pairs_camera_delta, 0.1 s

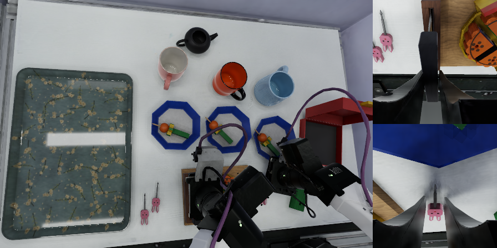R 255 197 742, -21 16 96, 96 24 17, 23. L 25 192 592, -21 -3 98, 98 -2 21, 18. Camera 708, 21 -15 -97

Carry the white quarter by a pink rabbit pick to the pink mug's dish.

R: position x=+0 y=+0 z=+0 grip=+1 | L: position x=-2 y=+1 z=+9 rotation rx=-0.4 ry=-0.2 rz=+0.1 grip=-18
